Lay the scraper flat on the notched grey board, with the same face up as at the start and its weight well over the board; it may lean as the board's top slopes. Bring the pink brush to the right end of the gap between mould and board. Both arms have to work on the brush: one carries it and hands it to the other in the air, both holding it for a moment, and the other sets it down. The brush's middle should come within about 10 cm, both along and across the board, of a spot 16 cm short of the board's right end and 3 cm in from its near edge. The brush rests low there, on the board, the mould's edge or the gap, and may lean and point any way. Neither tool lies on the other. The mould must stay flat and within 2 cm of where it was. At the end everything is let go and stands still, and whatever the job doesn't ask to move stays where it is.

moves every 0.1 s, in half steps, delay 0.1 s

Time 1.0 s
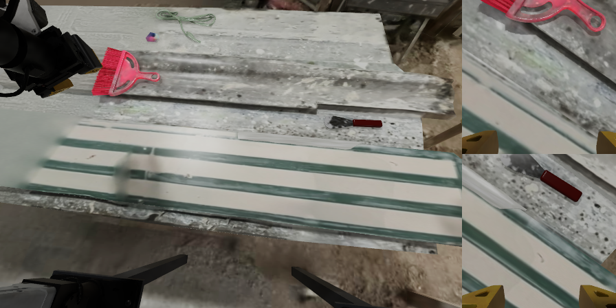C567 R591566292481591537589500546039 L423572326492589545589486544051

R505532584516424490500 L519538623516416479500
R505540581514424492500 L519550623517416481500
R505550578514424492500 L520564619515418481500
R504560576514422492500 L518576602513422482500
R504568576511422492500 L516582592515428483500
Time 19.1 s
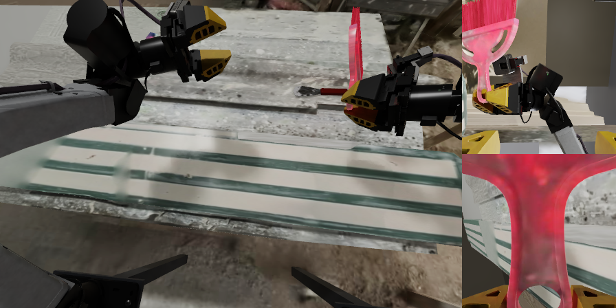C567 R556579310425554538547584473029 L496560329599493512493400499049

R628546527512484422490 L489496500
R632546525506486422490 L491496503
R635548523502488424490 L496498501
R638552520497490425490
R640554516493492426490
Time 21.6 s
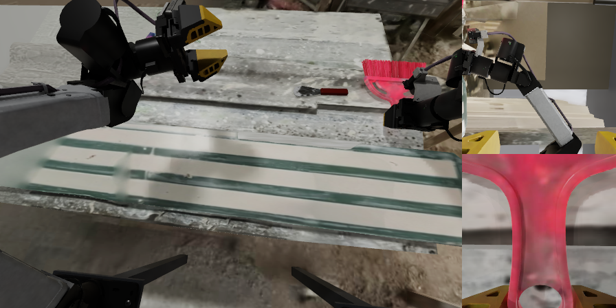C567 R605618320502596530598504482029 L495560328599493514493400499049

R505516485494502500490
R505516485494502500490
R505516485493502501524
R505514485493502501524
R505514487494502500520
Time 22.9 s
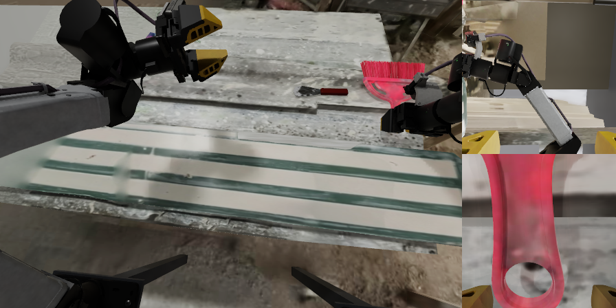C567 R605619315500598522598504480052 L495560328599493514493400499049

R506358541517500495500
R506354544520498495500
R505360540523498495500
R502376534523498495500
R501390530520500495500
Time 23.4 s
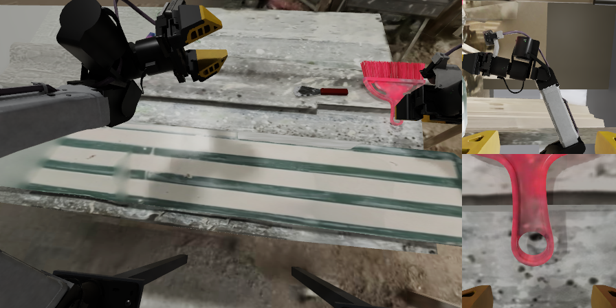C567 R606605317500598519598504480052 L495560328599493514493400499049

R498410527518500496500
R498424527518498496500
R497436520517498498500
R497440520517498498500
R497440520517500498500
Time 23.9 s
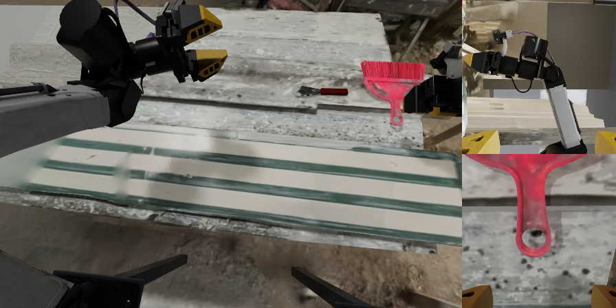C567 R606600317500598520598504480052 L495560328599493514493400499049

R497440520516500496500
R497444517516500496500
R497460511511500497500
R497482506
R498500504
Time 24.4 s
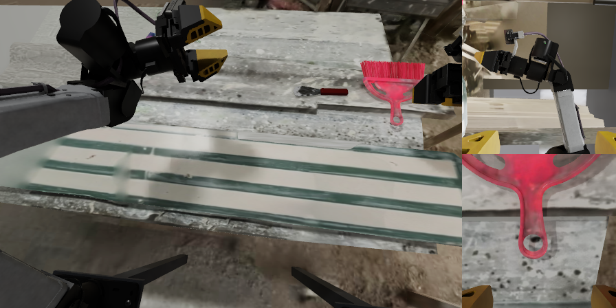C567 R607592319503596527598503481052 L495560328599493514493400499049

R497506503
R496506501
R497506503
R497506500
R496506501
R496506501
R499506501
R499506501
R499506501
R499506501
R499506501
R499506501
R499506501
R499506501
R500506500
R500504500
hold
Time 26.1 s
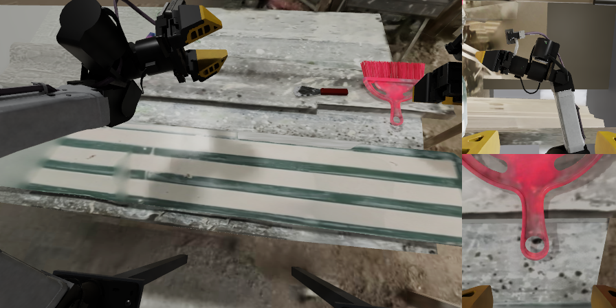C567 R606592319502596527598503480052 L495560328599493514493400499049

hold
hold
hold
hold
hold
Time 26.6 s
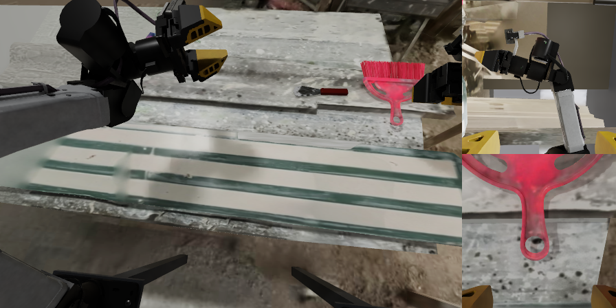C567 R606592319502596527598503480052 L495560328599493514493400499049

hold
hold
hold
hold
hold
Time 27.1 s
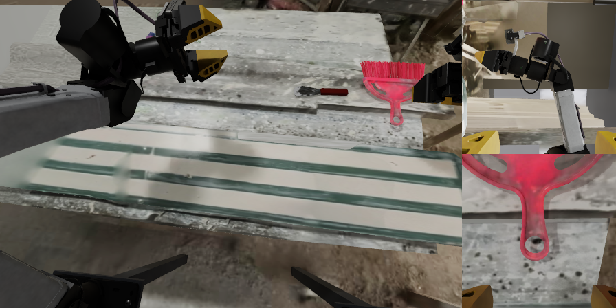C567 R606592319502596527598503480052 L495560328599493514493400499049

hold
hold
hold
hold
hold
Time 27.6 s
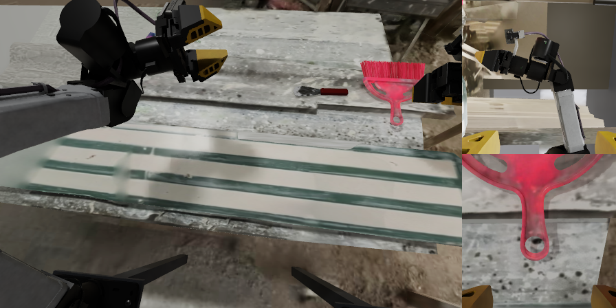C567 R606592319502596527598503480052 L495560328599493514493400499049

done
